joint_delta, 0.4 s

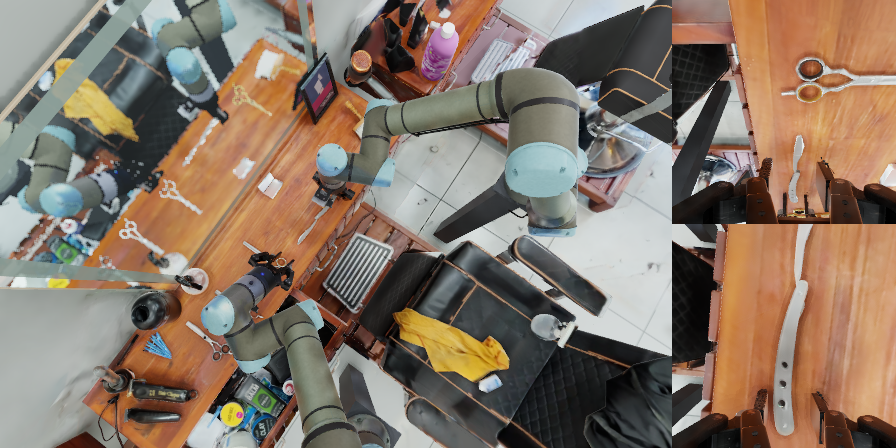R joints 115 -59 100 -131 -90 111, 491 -86 15, 0 0 -100, 100 9 0, 38. L joints 60 -71 121 -162 -123 55, 479 178 101, -1 -62 -79, 100 -1 0, 38. Camera 295 181 1221, 11 -15 -98, -82 -57 0

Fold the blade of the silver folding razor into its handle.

R499490496515500493462 L411565448439535405462
